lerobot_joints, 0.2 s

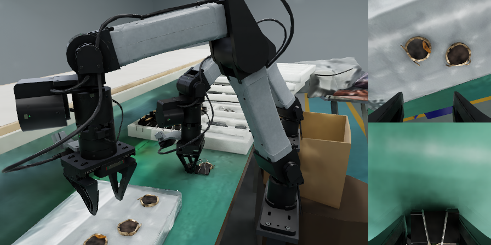R joints 52 129 98 -58 0 44, 263 107 13, 0 0 -100, 14 -99 0, 49. L joints 43 116 103 -78 0 63, 281 493 131, -1 0 -100, -33 -94 1, 50. Camera 1 836 411, 34 -88 -32, -93 -36 -1
{"right_j1.pos": 51.7, "right_j2.pos": 129.4, "right_j3.pos": 97.6, "right_j4.pos": -58.0, "right_j5.pos": -0.1, "right_j6.pos": 44.1, "right_grip.pos": 50, "left_j1.pos": 43.0, "left_j2.pos": 115.8, "left_j3.pos": 103.2, "left_j4.pos": -78.0, "left_j5.pos": -0.3, "left_j6.pos": 62.6, "left_grip.pos": 51}

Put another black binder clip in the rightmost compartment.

{"right_j1.pos": 51.2, "right_j2.pos": 129.6, "right_j3.pos": 97.1, "right_j4.pos": -58.3, "right_j5.pos": -0.5, "right_j6.pos": 43.7, "right_grip.pos": 41, "left_j1.pos": 43.0, "left_j2.pos": 115.8, "left_j3.pos": 103.2, "left_j4.pos": -78.0, "left_j5.pos": -0.3, "left_j6.pos": 62.6, "left_grip.pos": 50}
